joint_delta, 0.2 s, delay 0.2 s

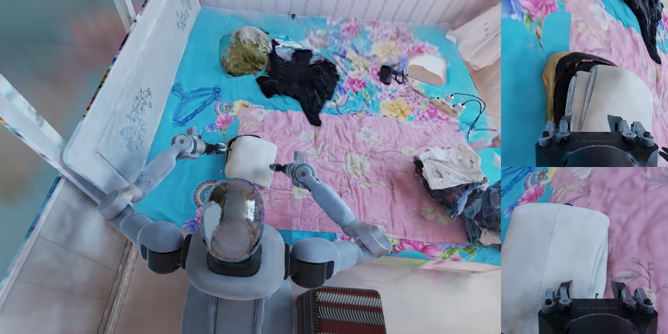R joints -27 41 -12 110 111 -40 49, 537 -125 102, 53 36 -77, 15 -93 -34, 57. L joints 14 -40 17 -93 -131 41 -40, 590 129 128, 43 -55 -71, 0 -79 61, 51. Camera -176 -44 1273, 51 3 -86, 9 -100 2

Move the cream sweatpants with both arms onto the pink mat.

R545522421442476533460499 L464472578543528467548499
